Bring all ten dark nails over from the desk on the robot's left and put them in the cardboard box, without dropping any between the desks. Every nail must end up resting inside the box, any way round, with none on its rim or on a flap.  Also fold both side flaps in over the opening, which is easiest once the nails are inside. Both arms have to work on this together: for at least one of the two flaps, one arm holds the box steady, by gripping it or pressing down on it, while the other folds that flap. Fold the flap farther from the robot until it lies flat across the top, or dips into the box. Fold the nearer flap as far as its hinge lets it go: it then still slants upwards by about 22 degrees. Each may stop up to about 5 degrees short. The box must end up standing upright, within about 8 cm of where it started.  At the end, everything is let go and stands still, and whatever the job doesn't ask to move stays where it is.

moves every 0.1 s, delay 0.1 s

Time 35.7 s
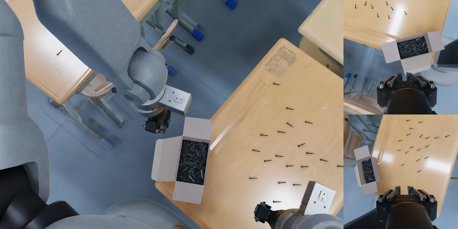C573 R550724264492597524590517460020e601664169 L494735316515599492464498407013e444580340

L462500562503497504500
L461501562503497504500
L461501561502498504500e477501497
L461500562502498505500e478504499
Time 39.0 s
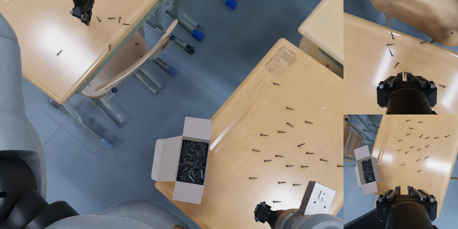C573 R550724264492597524590517460020e601664169 L436757402494600502471500404010e433609348

L501501500500500499491
L501500500500500499495
L501498499500500500495
L501498499500500500495
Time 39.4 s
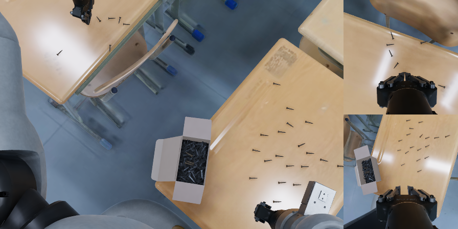C573 R550724264492597524590517460020e601664169 L436757402494600502471500404006e433609348

hold
hold
hold
L499492499
L499485500
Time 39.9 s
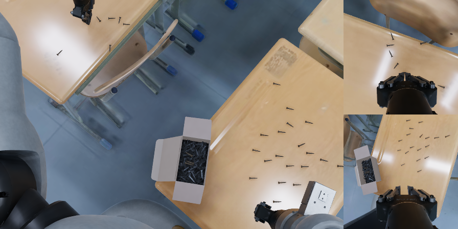C573 R550724264492597524590517460020e601664169 L436757402494600502471500404006e432607347

L503471496
L505460491
L520459475499500497495
L530463459498500497495
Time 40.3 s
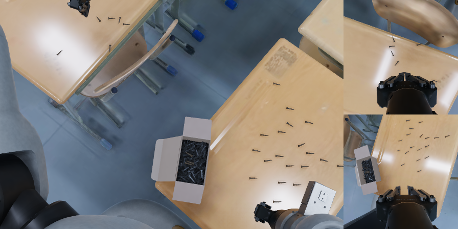C573 R550724264492597524590517460020e601664169 L439743400495600502471501404006e428597345

L539479445497501497495
L544492442498502496495e485484489
L544499438497502496495e484493493
L546500439497502495495
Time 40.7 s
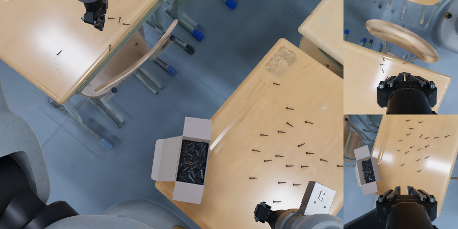C573 R550724264492597524590517460020e601664169 L453735381499600501471500404006e423586339

L547499441497502495495
L545500440497502495495
L545499441498503495495
L544500440497503496495
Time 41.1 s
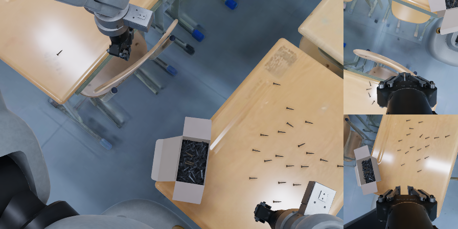C573 R550724264492597524590517460020e601664169 L475735356507600499469501405006e423585339

L543500440497502496495
L543500442497502495495
L542500440497502496495e532500506
L542500442498502496495e543498506
